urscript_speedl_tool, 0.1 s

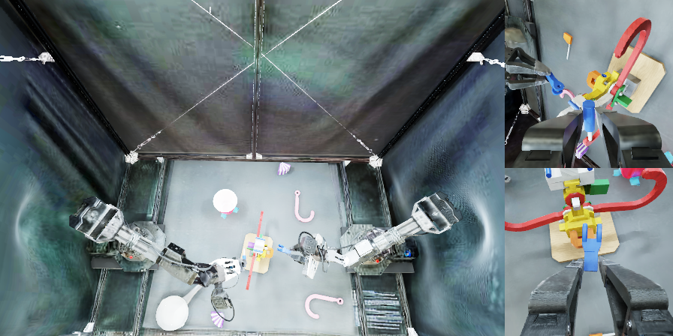R 156 1086 179, -76 60 24, 36 8 93, 13. L -18 1017 131, 62 76 20, -76 64 -6, 11. Camera 1240, 1 90 44, 100 -1 0

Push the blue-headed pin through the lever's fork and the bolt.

speedl(in_tool([0.017, 0.000, 0.055, 0.17, 0.08, -0.28]), a=5) # right
rq_move(255) # right
speedl(in_tool([0.060, 0.061, 0.092, 0.18, 0.14, 0.43]), a=5) # left
rq_move(255) # left
